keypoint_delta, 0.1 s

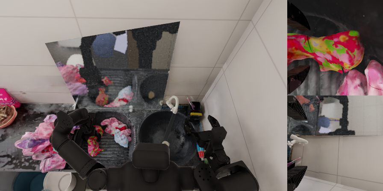R 277 782 372, -13 28 95, 99 -1 14, 105. L -366 1356 429, 0 98 -21, 100 0 0, 85. Camera 1264, 2 85 53, 100 -2 0

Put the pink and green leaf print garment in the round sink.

L500500501496500499505501499
